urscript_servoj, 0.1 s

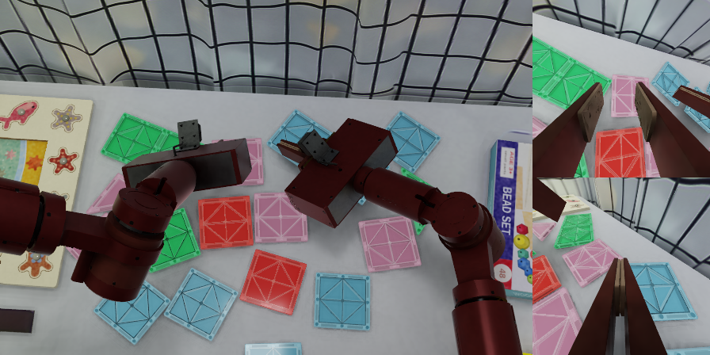R joints 147 -99 -86 -43 48 52 -75, 587 -40 43, 52 70 -50, 81 -59 1, 0. L joints -29 102 -145 84 120 56 -126, 563 71 72, 62 -11 -78, 11 -97 23, 30. Camera 149 -34 917, 41 2 -91, 6 -100 0
servoj([2.5703, -1.7306, -1.5031, -0.7514, 0.8338, 0.9022, -1.3044]) # right
rq_move(255) # right
servoj([-0.5004, 1.7743, -2.5363, 1.4710, 2.0898, 0.9764, -2.1954]) # left
rq_move(153) # left

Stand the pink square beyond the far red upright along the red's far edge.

servoj([2.5305, -1.7472, -1.5024, -0.7765, 0.8486, 0.8577, -1.3191]) # right
servoj([-0.4836, 1.7870, -2.5271, 1.4480, 2.0950, 0.9692, -2.1906]) # left
rq_move(155) # left
